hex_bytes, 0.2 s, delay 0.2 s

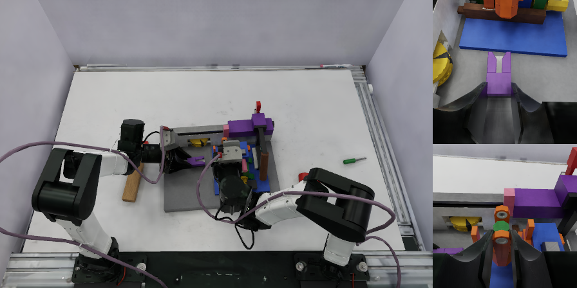R 22 806 469, -8 1 100, 100 -3 8, 20. L -92 881 473, 95 27 13, 14 -4 -99, 28. Camera 954, 0 86 52, 100 0 0

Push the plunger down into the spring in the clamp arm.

800800800800800800FFF7FA8048418107FF803FFF
